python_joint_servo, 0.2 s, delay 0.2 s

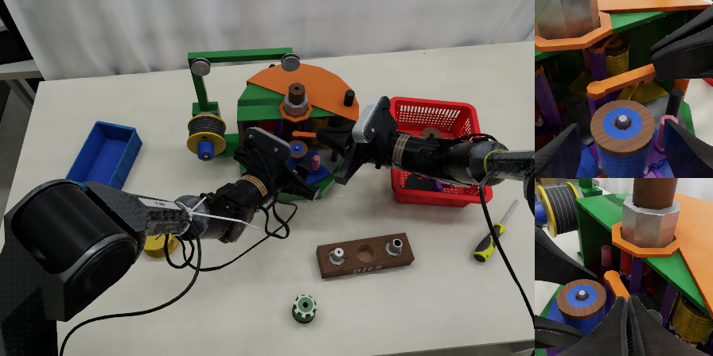R joints 6 117 -56 -67 -54 32, 425 -88 131, 49 80 -34, 85 -52 0, 0. L joints -41 121 -56 -9 -37 3, 407 -32 99, 76 -52 -39, -56 -83 3, 53. Camera -6 8 716, 51 1 -86, -1 -100 -2
right.servo_j([0.101, 2.039, -0.971, -1.170, -0.942, 0.558])
right.gripper.move(0.000)
left.servo_j([-0.715, 2.106, -0.975, -0.162, -0.653, 0.049])
left.gripper.move(0.053)

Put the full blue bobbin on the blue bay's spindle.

left.servo_j([-0.711, 2.013, -0.843, -0.150, -0.701, 0.036])
left.gripper.move(0.054)
